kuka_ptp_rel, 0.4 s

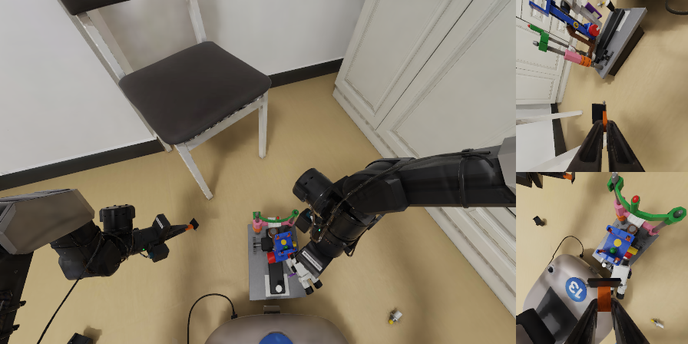R joints 39 122 -89 41 1 -5, 273 -74 359, -30 19 -93, 60 -72 -34, 15. L joints 6 141 -51 -59 -43 126, 388 272 217, 42 -60 -67, -54 43 -72, 5. Camera 230 40 823, 51 0 -86, -1 -100 0

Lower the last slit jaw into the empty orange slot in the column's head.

R: PTP_REL {A1 1.08, A2 0.81, A3 -3.14, A4 2.23, A5 -3.97, A6 -8.16}
R: GRIP(0.0)
L: PTP_REL {A1 -5.13, A2 -3.56, A3 4.84, A4 -4.18, A5 -2.63, A6 0.82}
L: GRIP(0.0)
